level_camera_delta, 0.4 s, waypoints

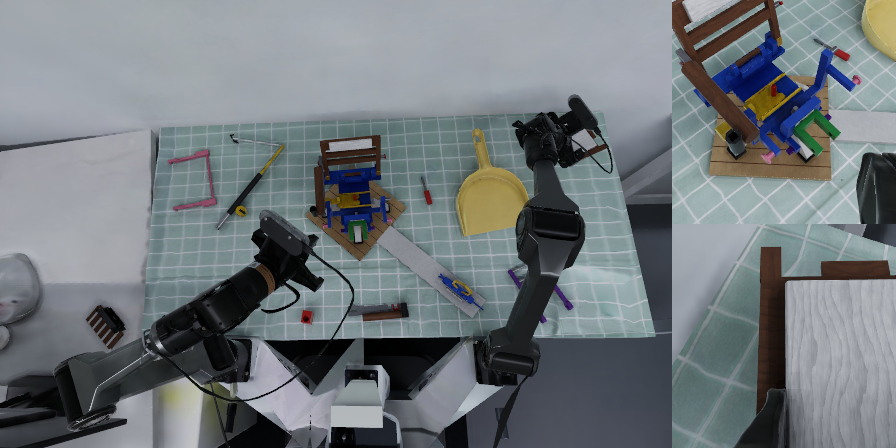R 505 966 508, 61 74 29, 42 1 -91, 83. L -92 731 198, 48 65 59, 77 0 -63, 0. Camera 1062, -6 95 30, 100 6 0

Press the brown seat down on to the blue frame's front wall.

R441388485517495508459 L500500500500500500500
